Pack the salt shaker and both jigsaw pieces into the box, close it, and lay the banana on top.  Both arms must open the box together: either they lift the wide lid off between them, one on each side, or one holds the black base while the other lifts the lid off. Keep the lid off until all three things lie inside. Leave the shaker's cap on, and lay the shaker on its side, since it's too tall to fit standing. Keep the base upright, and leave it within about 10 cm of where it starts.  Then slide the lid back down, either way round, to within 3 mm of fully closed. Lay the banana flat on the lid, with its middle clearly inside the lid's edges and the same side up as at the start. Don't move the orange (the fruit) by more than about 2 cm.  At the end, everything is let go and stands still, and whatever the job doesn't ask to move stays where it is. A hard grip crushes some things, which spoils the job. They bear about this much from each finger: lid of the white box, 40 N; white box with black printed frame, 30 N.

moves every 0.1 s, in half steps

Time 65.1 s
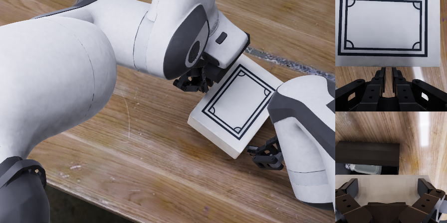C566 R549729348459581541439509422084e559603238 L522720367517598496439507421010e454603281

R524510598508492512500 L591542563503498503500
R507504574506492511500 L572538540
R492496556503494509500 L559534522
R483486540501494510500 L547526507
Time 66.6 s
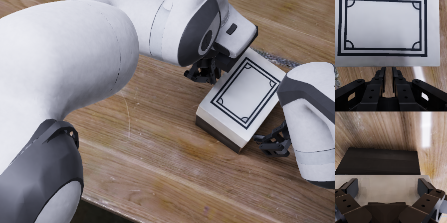C566 R553737355458581540439508421084e563610248 L526728375516599494440505421010e459609291

R478486557 L542524521495504493500
R478484557 L540520522495504493500
R476484551497500503500 L540522516493504492500
R473486544495498504500 L539524509491504493500
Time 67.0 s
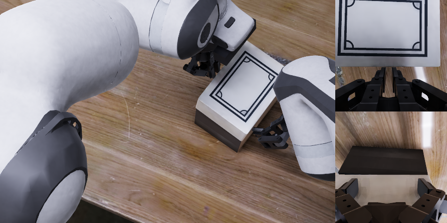C566 R553737359459582540439508421084e563611250 L525728379517598494440506420010e459611293

R473488537493498505500 L542526504489504493500
R474490535493498505500 L542526500488504491500
R475490532492498507500 L544526499488504491500
R475490530492498507500 L545526496488502491500
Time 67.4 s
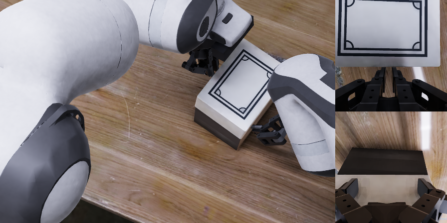C566 R553738360460583538440507421084e563612252 L525730380517598492440504420010e460612295

R475490530492498507500 L545526496487502492500
R476490528491500505500 L545526496486504490500
R474488528491500505500 L545526496486504490500
R474488528491498505500 L545526496488504490500
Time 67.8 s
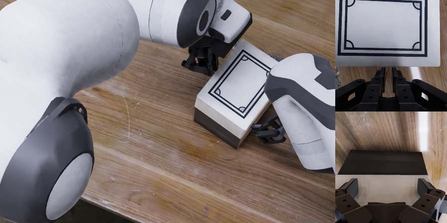C566 R553739361460585536440505420084e562613253 L525731381518598489440502420010e460614297

R477488530491498505500 L545526496488504490500
R477490530491498505500 L545524496488502490500
R476490528491498505500 L545524496488502490500
R476490528491500505500 L545524496487504492500
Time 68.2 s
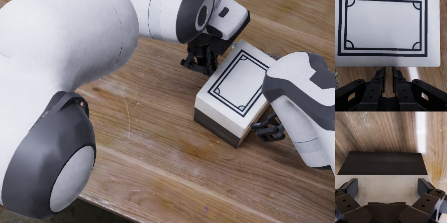C566 R552739362461586533440503420084e562613254 L525732382519597486440500420010e460615299

R476490528489500506500 L545524496487504492500
R476490528489500506500 L545524496486504490500
R476490528491500505500 L547522494490502491500
R477488525493500505500 L546520492492502490500
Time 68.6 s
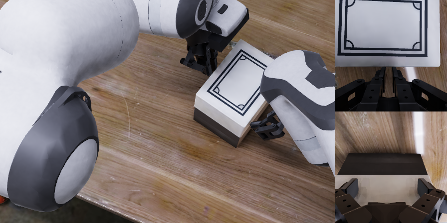C566 R552740362461587530440501420084e562614254 L525734383519597483440498420010e460617301

R476488523496500506500 L547516489492504490500
R476486523496500506500 L547514489492504490500
R476484523496500506500 L547514489492504490500
R476484523496500506500 L547514489493502492500
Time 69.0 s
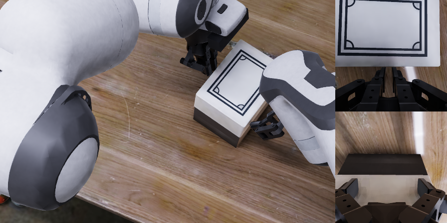C566 R552740362461587530440501420084e561614255 L525734383519597483440497420010e460617302

R476484523496500506500 L547514489493502492500
R476484523496498506500 L547514488493502492500
R478498523497498503500 L547528489494502489500
R481512524 L549544493494502489500
R481524524496498501500 L549556493493502487500
R482530526 L549564495493502487500
R482530528 L549564495495502487500
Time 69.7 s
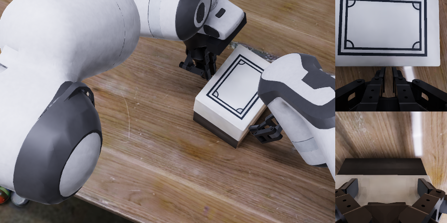C566 R552745362461588528440499420084e562616257 L524739382520596480440496420010e461619304

R483528529 L550562497496502489500
R481522530 L550556497498502488500
R479518531 L550550497499502490500
R489512527 L540538505500500489500
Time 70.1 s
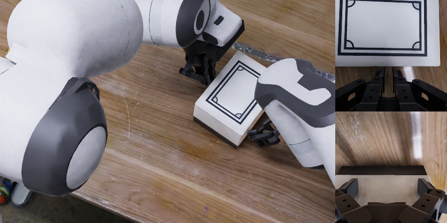C566 R552750361462588527440498420084e562619260 L525744382520596479440496420010e462622306

R499506522503500501500 L529528515501500491500
R499498522 L529522515503500490500
R497494520 L528518513504500492500
R497494520 L528518513504500492500
R497494520 L528518513504500492500
R497494520 L528518513504500492500
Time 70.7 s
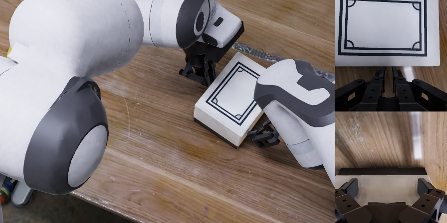C566 R553751362462588527440499420084e562619260 L525745382521596480440496420010e462623306

R497494520 L528518513504500492500
R495494517 L527518511502500493500
R494496513 L524514506500500494500
R493496511 L522514503
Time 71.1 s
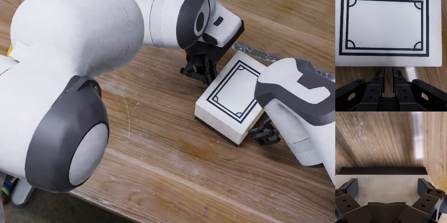C566 R553751363462588528440499420084e563620261 L525746384522596481440498420010e462623307

R493496511 L522512501
R493496511 L522512501
R493496511 L522512501
R507494491501498502500 L507512513499500498540
R522494473498500501500 L491512522501500497540
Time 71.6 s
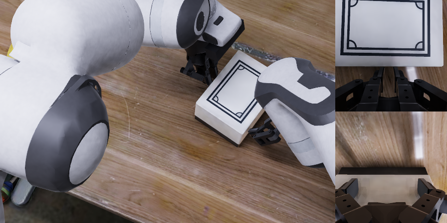C566 R553751363462588528440500420084e563620260 L526746384523596481440498420019e462623307

R526472467 L471476515499486504540
R528448460494502500500 L451440507499474509540
R531426455494500500500 L412428516498454511537
R532410448492500501500 L380426522498440513528
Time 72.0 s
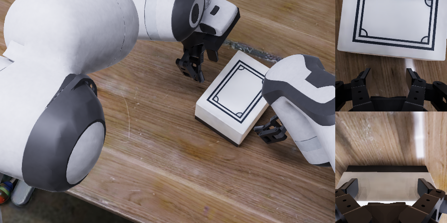C566 R556746363462588529440500420084e563617258 L522741389524596485451498413056e460622306

R533418444492500501500 L345444517497432516519
R533434439492502501500 L324466512495428517510
R533452437489500500500 L320482507495426517500
R532466435489500500500 L324490508495426515500
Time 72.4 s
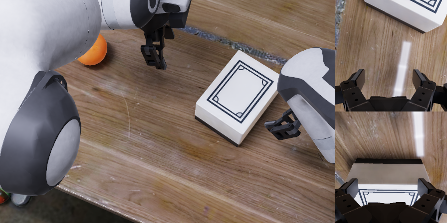C566 R559737361462588530440501420084e563613253 L502737394522597490479494402070e455617303

R540462433489500500500 L331492507497426516500
R548454427491500499500 L336490510497424516500
R552446426491498499500 L338488511499424515500
R553444424494498500500 L340488510499426515500
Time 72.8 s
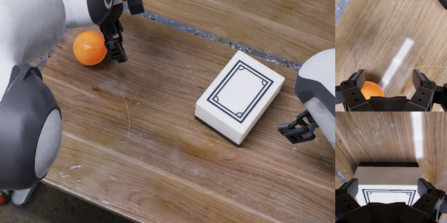C566 R565732357462588529440500420084e563609248 L475737399517598496520492402070e450614301

R532460446 L340490517497426516500
R509482467496500499500 L342494522497426516500
R497496473 L344494526498426518500
R494502472 L345496530496426518500
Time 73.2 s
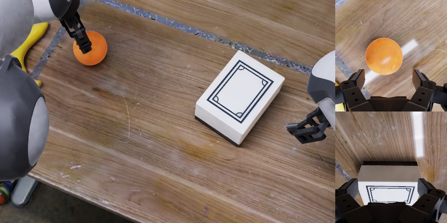C566 R567728356462588530440501420084e563607245 L453736403513599500555493416070e447614302

R499504473 L347498529496428518500
R503504471 L345500530494428519500
R504504471 L345502530492428520500
R504504471 L344502528492428520500
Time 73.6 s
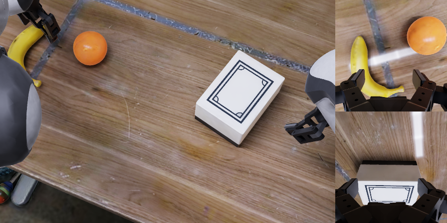C566 R566728356462588530440501420084e563607245 L435736407507600502578495438070e444615304

R505502473 L375522524493440517500
R505502473 L407540520495452515500
R506500475 L450532503493470511500
R506498476 L480514490494486506500
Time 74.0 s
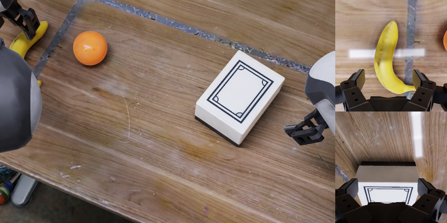C566 R566728355462588529440500420084e563607245 L420740410502600501591498459070e443619308

R506498476 L490498491496494506500
R505496479 L491488493498494505500
R505494483 L489486493498494505500
R506494487 L487486492498494505500
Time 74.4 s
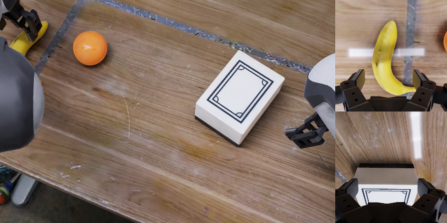C566 R566729354462588528441500420084e563607244 L421742410502600501592498460070e443620309

R504494488 L485486493498496505500
R505494490 L485486493498496505500
R505494490 L484486491498496505500
R505494490 L484488491498496505500
R505494490 L484488491498496505500
R505494490 L484488491498496505500
R503494490 L484488491498496505500
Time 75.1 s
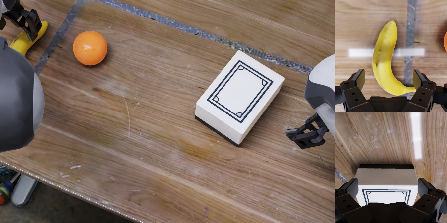C566 R567729353463588528440500420084e563607244 L421742410502600501592498460070e443620309

R501496491 L484488491498496505500
R500498494 L484488491498496505500
L488488491
L495490491
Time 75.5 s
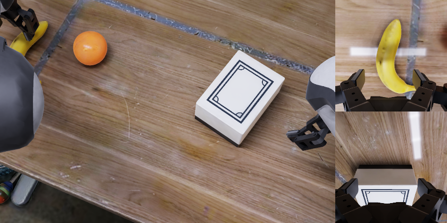C566 R567728352463589528440499420084e563606243 L419741410500600501592500462070e443620309

L499492492
L499494492
L501496491
L499496490
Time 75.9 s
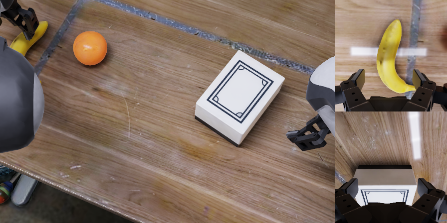C566 R567728352462589527440499420084e563606243 L419740410500600501593500462070e443620309

L499496490
L499496490
L499496490
L501496491
L501496491
L500498494
L500498494
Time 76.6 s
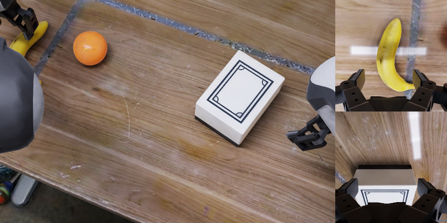C566 R567728352462589527440499420084e563606243 L419740409500600500593500462070e443620309

L500500494
L501500496
L499524498499498498500
L500548500499498496500
L496570501
L494590508
L497594514
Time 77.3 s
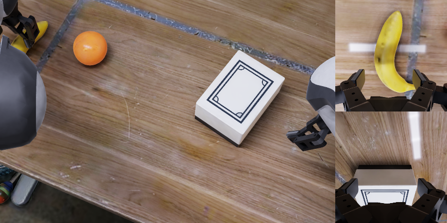C566 R567728352462589527440499420084e563606243 L418746407499600497593499463070e444622311

L499590520505500496500
L500576523507502495500
L501564525507502495500
L496544531507500495500
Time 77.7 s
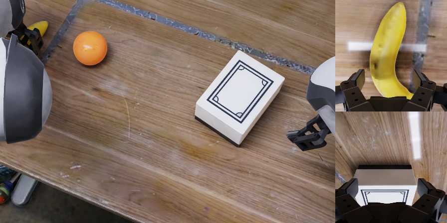C566 R567728352462589527440499420084e563606243 L418755406499600496593499464070e444626314

L492528532508500497500
L492518532508500497500
L496516529508500497500
L497516527508500497500
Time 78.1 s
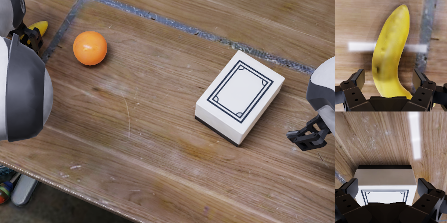C566 R567728352462589527440499420084e563606243 L418756408499600497593500464070e444627315

L498518524508500497500
L497520522508500497500
L497520522508500497500
L497520522506500498500
L497520520506500498500
L497520520506500498500
L497520520506500498500
L497520520506500498500
L497520520506500498500
L499518520505500496500
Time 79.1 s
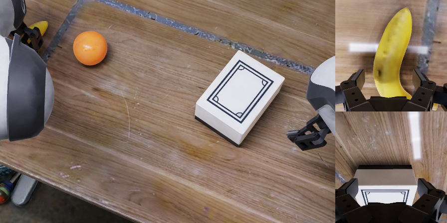C566 R567728352462589527440499420084e563606243 L417757409499600498593501464070e444628316

L499514515
L500508511
L502502506
L504498505
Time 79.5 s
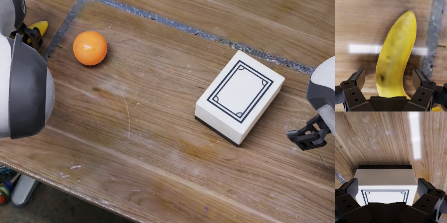C566 R567728352462589527440499420084e563606243 L417759410499600499594500465070e443630317

L503498503
L503498501
hold
hold
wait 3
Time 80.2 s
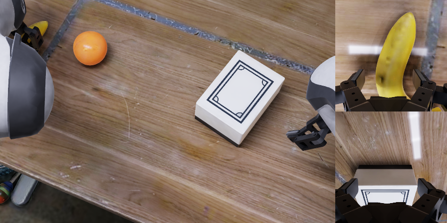C566 R567728352462589527440499420084e563606243 L417759411500600499593500464070e443630317

hold
hold
L502498499500500500460
L502498499500500500460
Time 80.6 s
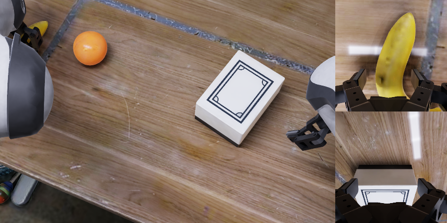C566 R567728352462588527440499420084e563606243 L417759411500600499593500464062e443630317

L502498499500500500460
L502498499500500500460
L499498498500500500460
L499498498500500500463
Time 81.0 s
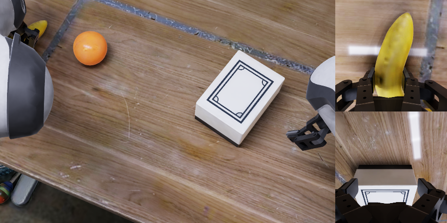C566 R567728352462588527440499420084e563606243 L417759411500600499593500464036e443630317

L499498498500500500464
L501498497500500500465
L501498497500500500465
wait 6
L505462483499502503490
L508424469
